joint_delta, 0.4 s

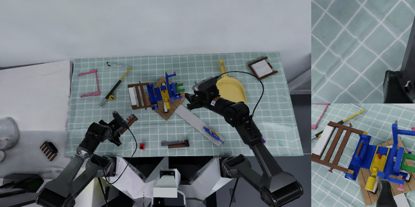R joints 24 64 -61 22 44 -11, 278 -108 306, 53 54 -65, 53 -82 -24, 40. L joints -21 57 -31 2 61 26, 145 251 122, 13 -1 -99, -75 -66 -9, 25. Camera 0 -11 1062, 30 6 -95, 1 -100 -6

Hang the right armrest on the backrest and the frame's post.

R445499484570538633501 L476389489480433423475
